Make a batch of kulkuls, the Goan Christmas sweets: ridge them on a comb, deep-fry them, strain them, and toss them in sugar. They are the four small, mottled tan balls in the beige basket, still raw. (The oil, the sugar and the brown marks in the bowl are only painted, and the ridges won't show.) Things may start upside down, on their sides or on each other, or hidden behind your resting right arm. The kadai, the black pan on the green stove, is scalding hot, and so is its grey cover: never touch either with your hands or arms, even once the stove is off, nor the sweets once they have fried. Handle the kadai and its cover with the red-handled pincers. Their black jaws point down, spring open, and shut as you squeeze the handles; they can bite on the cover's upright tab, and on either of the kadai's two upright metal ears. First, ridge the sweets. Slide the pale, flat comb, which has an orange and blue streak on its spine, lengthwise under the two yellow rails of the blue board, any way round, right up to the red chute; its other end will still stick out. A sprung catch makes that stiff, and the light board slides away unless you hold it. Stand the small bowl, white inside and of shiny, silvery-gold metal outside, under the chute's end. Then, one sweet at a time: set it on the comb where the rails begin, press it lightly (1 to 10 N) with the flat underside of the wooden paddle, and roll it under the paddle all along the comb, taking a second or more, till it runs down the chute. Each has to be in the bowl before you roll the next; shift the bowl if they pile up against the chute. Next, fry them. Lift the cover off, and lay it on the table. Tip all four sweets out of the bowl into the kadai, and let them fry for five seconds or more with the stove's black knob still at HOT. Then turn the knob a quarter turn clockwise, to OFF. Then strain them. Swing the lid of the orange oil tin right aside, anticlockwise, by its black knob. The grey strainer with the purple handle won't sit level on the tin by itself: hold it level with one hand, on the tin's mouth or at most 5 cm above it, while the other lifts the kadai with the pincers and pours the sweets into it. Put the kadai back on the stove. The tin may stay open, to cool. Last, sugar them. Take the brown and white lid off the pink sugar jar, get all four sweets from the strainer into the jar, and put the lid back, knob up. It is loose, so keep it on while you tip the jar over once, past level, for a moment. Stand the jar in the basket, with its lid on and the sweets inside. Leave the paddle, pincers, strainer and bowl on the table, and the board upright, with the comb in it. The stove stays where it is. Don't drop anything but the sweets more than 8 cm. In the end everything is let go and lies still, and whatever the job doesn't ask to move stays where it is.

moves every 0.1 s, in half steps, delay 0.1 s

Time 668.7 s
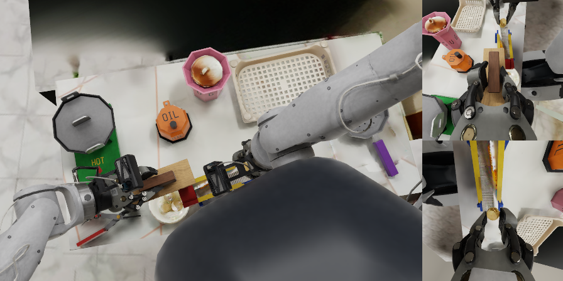C578 R521730280480598494466499594026e584610302 L472719271581550530534502406024e402651184

R491500490 L500498513
R493500491 L500498511e497486514
R493500491 L499498504e495482509
R493500491
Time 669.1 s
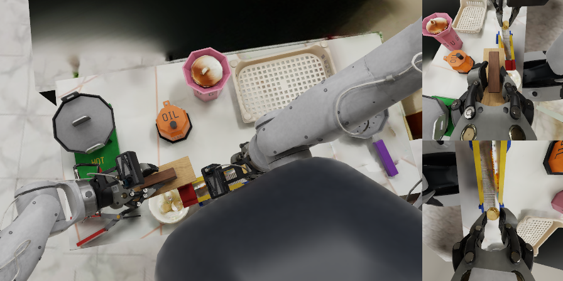C578 R520730279480598494466499594026e583611303 L472719272581550530534502406024e402650186

R495500492
R498500495 L497498503
L497498503
hold
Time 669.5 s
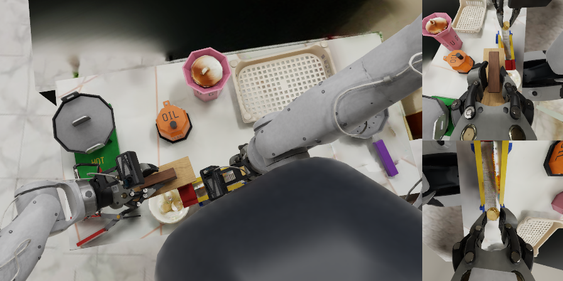C578 R519730278480598493466499594026e582611303 L472719272581550530534502406024e401649187

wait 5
R499514497
R499528497
R501532498
R502530501
R502518501
